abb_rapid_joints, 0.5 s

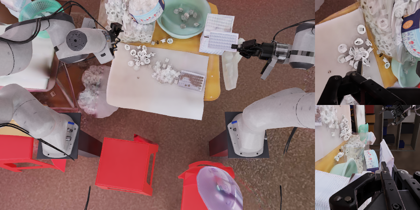R joints 23 -18 -56 -166 63 102 -62, 318 -375 237, 23 97 -12, 4 12 99, 8. L joints -42 -22 4 -161 40 170 41, 360 151 238, 50 -27 -82, 73 -39 57, 86. Camera -246 -28 1251, 28 0 -96, -1 -100 0
T_ROB_R: MoveAbsJ [22.6,-18.1,-55.5,-165.7,63.3,101.9,-61.9], vmax, fine, tool0;
T_ROB_R: g_MoveTo 8.2;
T_ROB_L: MoveAbsJ [-42.3,-22.1,3.8,-160.7,40.2,169.5,40.8], vmax, fine, tool0;
T_ROB_L: g_MoveTo 86.2;

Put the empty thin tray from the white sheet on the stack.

T_ROB_R: MoveAbsJ [28.6,8.6,-57.9,-149.2,76.2,81.3,-68.0], vmax, fine, tool0;
T_ROB_R: g_MoveTo 0.5;
T_ROB_L: g_MoveTo 86.3;
